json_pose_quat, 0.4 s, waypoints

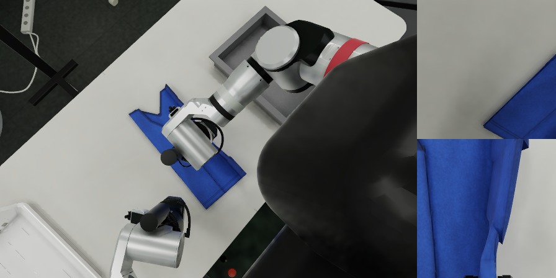R 329 -53 99, 11 -25 -96, -11 -96 24, 12. L 225 159 117, 8 -22 -97, 59 -77 22, 35. Camera 176 81 922, 16 -17 -97, -73 -68 0
{"right": {"position": [0.329, -0.053, 0.099], "rotation": [0.126, 0.989, -0.047, 0.064], "gripper": 0.012}, "left": {"position": [0.225, 0.159, 0.117], "rotation": [0.117, 0.942, 0.315, 0.003], "gripper": 0.035}}

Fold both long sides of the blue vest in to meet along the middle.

{"right": {"position": [0.330, -0.006, 0.084], "rotation": [0.159, 0.985, -0.040, 0.061], "gripper": 0.035}, "left": {"position": [0.203, 0.169, 0.112], "rotation": [0.122, 0.920, 0.373, -0.017], "gripper": 0.036}}
